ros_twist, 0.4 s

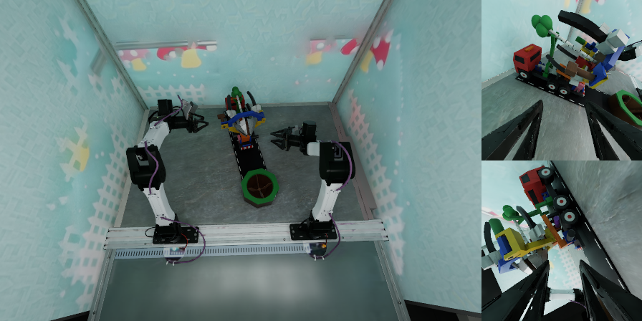R 449 -161 96, 38 89 -26, -39 -10 -91, 42. L 495 179 183, 34 -87 -36, -83 -46 31, 59. Camera -148 6 953, 48 0 -88, -2 -100 -1

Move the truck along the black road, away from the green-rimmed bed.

finished: true
